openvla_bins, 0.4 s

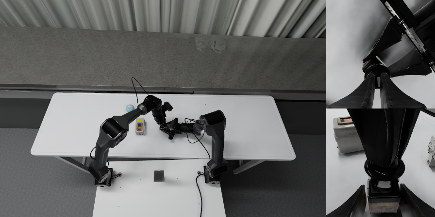R 1 120 1094, -89 -7 45, 30 -82 48, 32. L -8 89 1048, 18 53 83, 52 67 -54, 7. Camera 1029, 0 -51 -86

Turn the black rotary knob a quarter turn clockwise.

128 128 128 127 128 128 51 128 128 128 123 124 122 17
